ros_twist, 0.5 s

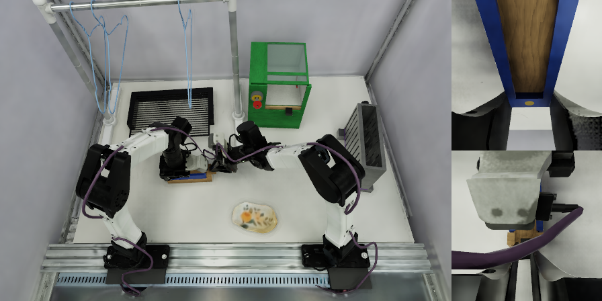R 286 71 72, -3 92 -39, 100 3 -2, 11. L 280 231 43, -1 3 -100, -100 -3 1, 44. Camera -174 -13 980, 50 4 -87, 0 -100 -4

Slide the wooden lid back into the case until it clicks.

right_twist: {linear: {x: 0.000, y: -0.009, z: -0.001}, angular: {x: 0.01, y: 0.00, z: 0.02}}
right_gripper: {position: 0.008}
left_twist: {linear: {x: 0.002, y: 0.003, z: 0.000}, angular: {x: 0.01, y: -0.03, z: 0.00}}
left_gripper: {position: 0.000}
